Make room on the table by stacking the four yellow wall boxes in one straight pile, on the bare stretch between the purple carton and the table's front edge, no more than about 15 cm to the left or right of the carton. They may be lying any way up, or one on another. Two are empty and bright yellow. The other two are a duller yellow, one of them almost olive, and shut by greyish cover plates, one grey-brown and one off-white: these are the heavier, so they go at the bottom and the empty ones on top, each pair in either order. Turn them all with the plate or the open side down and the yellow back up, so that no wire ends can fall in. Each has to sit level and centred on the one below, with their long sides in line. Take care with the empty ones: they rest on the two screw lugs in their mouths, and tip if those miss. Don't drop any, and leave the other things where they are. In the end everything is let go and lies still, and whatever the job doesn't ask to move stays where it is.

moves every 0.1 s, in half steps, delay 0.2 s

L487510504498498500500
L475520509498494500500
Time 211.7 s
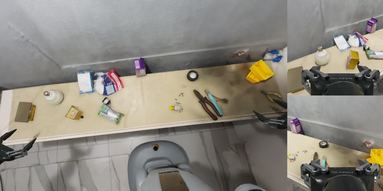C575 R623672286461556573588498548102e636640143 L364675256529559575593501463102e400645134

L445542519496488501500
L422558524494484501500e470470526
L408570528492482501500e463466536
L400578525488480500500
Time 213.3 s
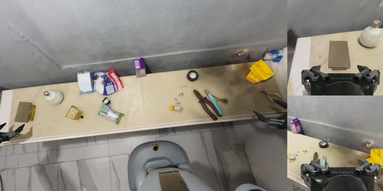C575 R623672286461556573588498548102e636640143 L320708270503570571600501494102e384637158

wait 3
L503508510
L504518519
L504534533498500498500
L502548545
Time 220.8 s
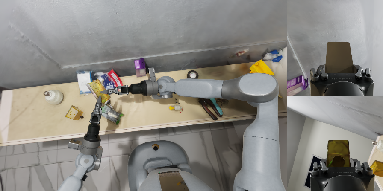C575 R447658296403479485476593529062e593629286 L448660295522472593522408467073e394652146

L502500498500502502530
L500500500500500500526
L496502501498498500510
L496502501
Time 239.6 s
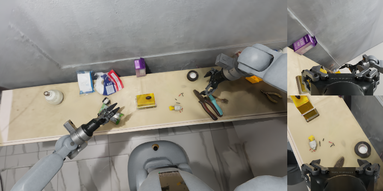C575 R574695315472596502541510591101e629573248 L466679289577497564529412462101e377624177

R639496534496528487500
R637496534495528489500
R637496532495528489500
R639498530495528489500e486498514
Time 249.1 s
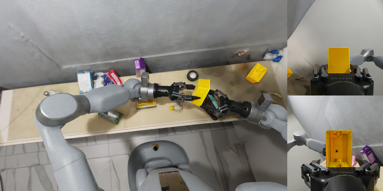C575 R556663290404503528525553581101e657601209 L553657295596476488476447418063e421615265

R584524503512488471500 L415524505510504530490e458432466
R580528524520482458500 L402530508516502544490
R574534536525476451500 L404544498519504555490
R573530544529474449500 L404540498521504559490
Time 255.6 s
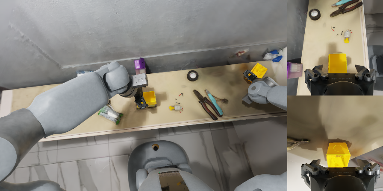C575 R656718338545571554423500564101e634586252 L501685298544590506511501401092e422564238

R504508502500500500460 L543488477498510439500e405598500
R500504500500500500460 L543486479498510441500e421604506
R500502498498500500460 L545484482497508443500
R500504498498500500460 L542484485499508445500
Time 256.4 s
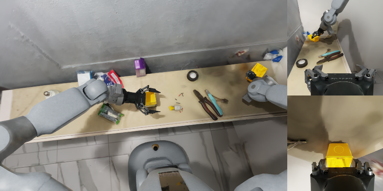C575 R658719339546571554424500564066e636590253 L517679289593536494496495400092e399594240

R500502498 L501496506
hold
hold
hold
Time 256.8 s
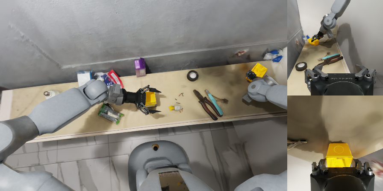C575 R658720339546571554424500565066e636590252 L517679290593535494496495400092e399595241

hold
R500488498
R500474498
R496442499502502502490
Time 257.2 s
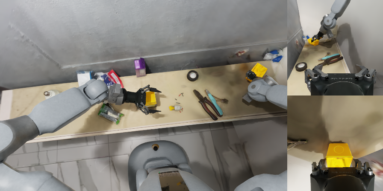C575 R658719338545571554424500565066e637588251 L517679290593535494495495400092e399595241

R492418501501502504490
R461424491493504519490
R432440477488508533490
R405454472484512544490
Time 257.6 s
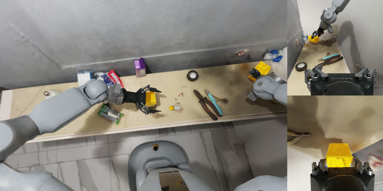C575 R652707335539579548426496567066e639582242 L517679290593535494495495400092e399595241

R389466466481514552490
R383466469481516554490e532516452
R387466467479516552490e533526462
R385468469481514554490
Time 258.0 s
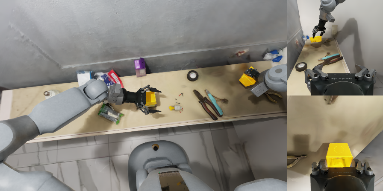C575 R628702324510595530438483577066e643580233 L517679290593535494495495400092e399595241

R387468467481516554490
R389472466479516554490
R389472466479516554490
R390476462477516553490
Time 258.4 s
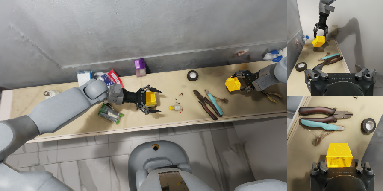C575 R606698317478596516454475585066e648586228 L517679290593535494495495400092e399595241

R390478460477516553490e525554491
R390480460477516553490e525560491
R389480457475516553490
R387480453475514553490
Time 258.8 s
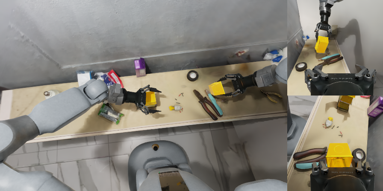C575 R579692307438578504477477595066e652595227 L517679290593535494495495400092e399595241

R385480453475514553490
R385482451475514553490
R385482451475514553490e507548511
R389484451475514553490e501544522
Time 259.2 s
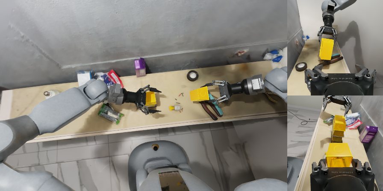C575 R558687299415552501493487599066e654603228 L517679290593535494495495400092e399595241

R393484452475512551490
R421494459481508536490
R448500469487504521490e495526524
R475500489493502509490e499520506
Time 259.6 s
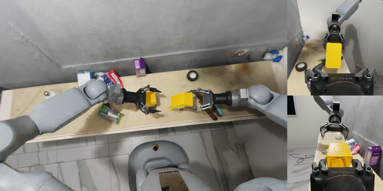C575 R537683290402520503504502600066e654610233 L517679290593535494495495400092e399595241

R492498497
hold
hold
hold
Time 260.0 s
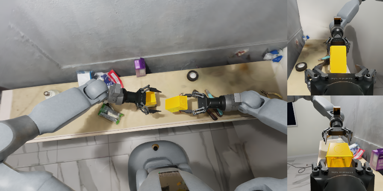C575 R534683289401516504505505600066e653612235 L517679290593535494495495400092e399596241

hold
L512506498501498494500
L525510495501496490500
L550522490500496488500
L570524491500498488500
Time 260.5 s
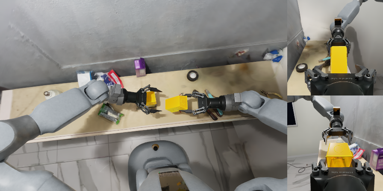C575 R534683289401516504505505600066e653612235 L519680290595532496497496400092e400597243

L566524488499500494500
L553518495e517528526
L533508498502500498460e506524513
L516504498500500500460
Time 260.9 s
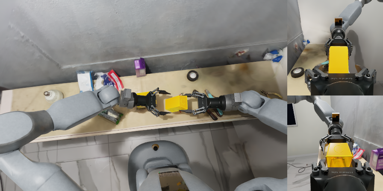C575 R534683289401516504505505600066e653612235 L532684289596528497498496400092e404602249

L506500501500500500460
L504500501500500500460
L502498500500500500460
L502498500500500500460
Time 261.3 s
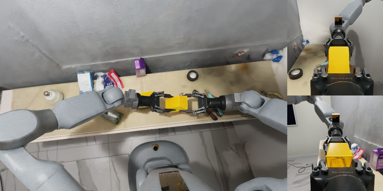C575 R534683289401516504505505600066e653612235 L534685289596528497498496400060e405604251

L502498498500500498460
hold
hold
hold
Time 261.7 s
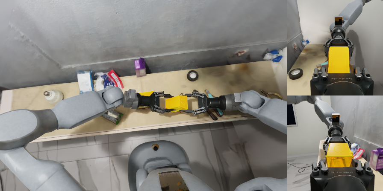C575 R534683289401516504505505600066e653612235 L534685289596527497498495400060e405604251

hold
R498500500500500500536
R498500500500500500536
R500500500500500500532
R500502500500500500514
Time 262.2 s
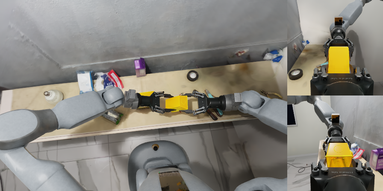C575 R534683289401516504505505600093e653612235 L534685288596527497498496400060e405605251

hold
hold
hold
hold
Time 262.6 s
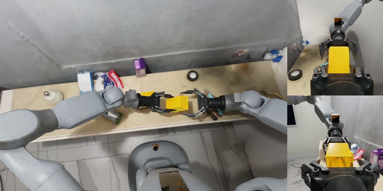C575 R534683289401516504505505600101e654612234 L534685288596527497498496400060e405605251

R506500501
R512498500 L498500502
R538494499 L479496503502500502490
R563490500 L463492503
R582488503e529534419 L441466506500498514490
R593486502e525540413 L429446505499498524490
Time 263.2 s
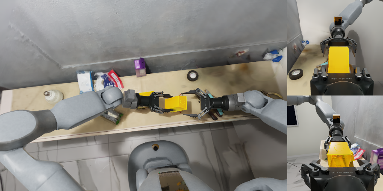C575 R541682288401516503504505600101e656614228 L530684289596527497498496400060e402601247

R576486506 L424420510502496534490e461422410
R554490507 L418424508498494546490e473418410
R526492503 L410430511501494555490
R510498503 L401448513500494561490
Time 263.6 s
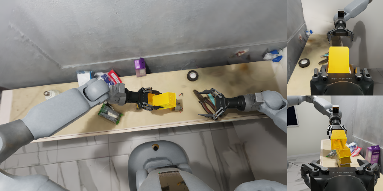C575 R555680287401516503504506600101e659619217 L514673291585552499503494400060e398588234

L397484513500494564490
L397508519502494565490
L403540516501494559490e554440505
L409558515499494554490e560452520
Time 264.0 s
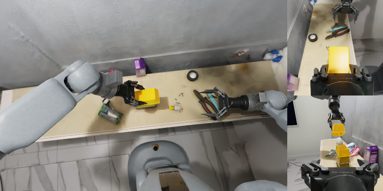C575 R556680288401516504505505600101e659620215 L490670294549587503510498400060e404570226

L436554508497494538490
L461538507499496524490
L479522503500498512490
L494508499e518486502
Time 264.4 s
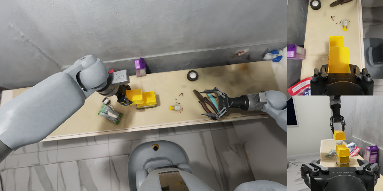C575 R556680288401516504505505600101e659620215 L478679296527596504513500401060e413563228

Le514488498
hold
hold
hold
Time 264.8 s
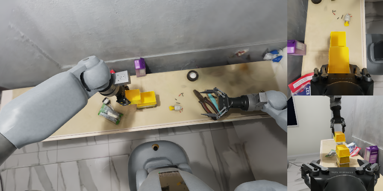C575 R556679288401516504505505600101e659620215 L478680296525597504514500401060e415562229

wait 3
L514502502500500498490
L528504504501500496490
L554508505501500492490
L575512510501500490490e538492531
L574518507501500492490e546490534
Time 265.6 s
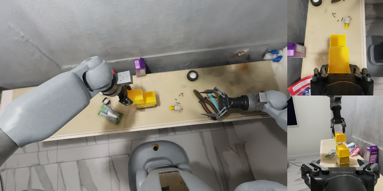C575 R556679288401516504505505600101e659620215 L486681297530595505514500401060e418562232

L559522510503500494490
L533526506
L514530502
L504522501e517496510
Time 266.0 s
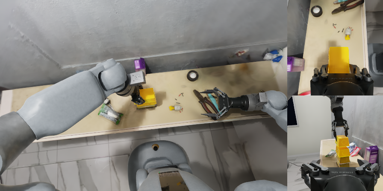C575 R556679288401516504505505600101e659620215 L496685299533594506514501401060e423562237

L502514498e520490505
L498506500
hold
hold
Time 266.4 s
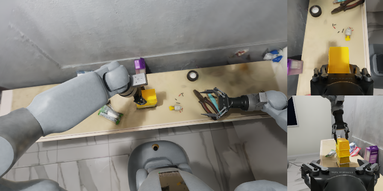C575 R556679288401516504505505600101e659620215 L497688299533594506514501401060e425562239

hold
L500500500500500498530
L500500500500500498530
L498500500500498500526
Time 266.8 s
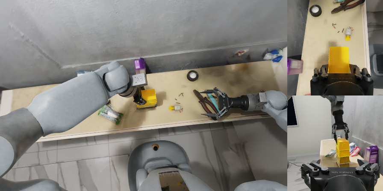C575 R556679288401516504505505600101e659620215 L497688299534594506514501401062e425562239

L500500500500498500510
hold
hold
hold
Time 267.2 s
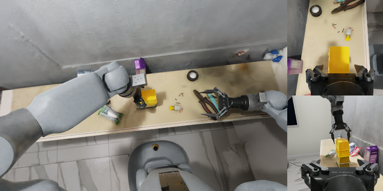C575 R556679288401516504505505600101e659620215 L497688299534594506515501401088e424562238

hold
L500496500
L500490500
L498464500
L498442500
L472432496502500500513e495466449
L445436487500500500513e480470435
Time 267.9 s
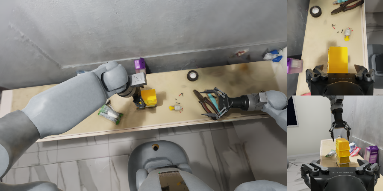C575 R556679288401516504505505600101e659620215 L496681298534594506515501401088e423560234

L409448474500500500510
L389458466
L413472469
L444480479
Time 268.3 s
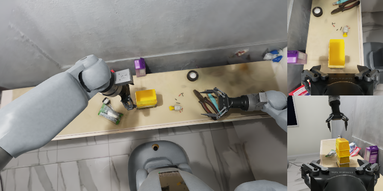C575 R556679288401516504505505600101e659620215 L479670294533594506514501401101e418556222

L473492488
L492498497
hold
hold
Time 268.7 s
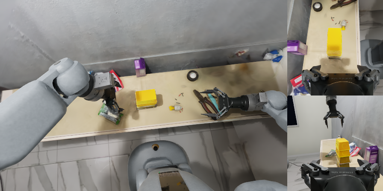C575 R556679288401516504505505600101e659620215 L472668291534594506515501401101e412556214

hold
hold
hold
hold
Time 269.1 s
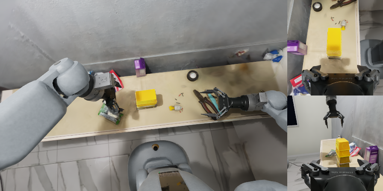C575 R556679288401516504505505600101e659620215 L472668291534594506515501401101e412556214

hold
hold
hold
hold
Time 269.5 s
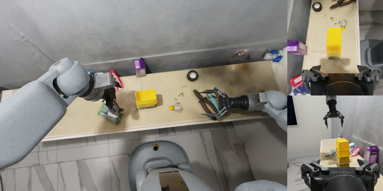C575 R556679288401516504505505600101e659620215 L472668291534594506514501401101e412556214

hold
hold
hold
hold
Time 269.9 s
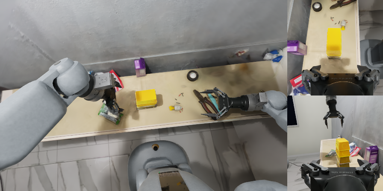C575 R556679288401516504505505600101e659620215 L472668291534594506514501401101e412556214

done
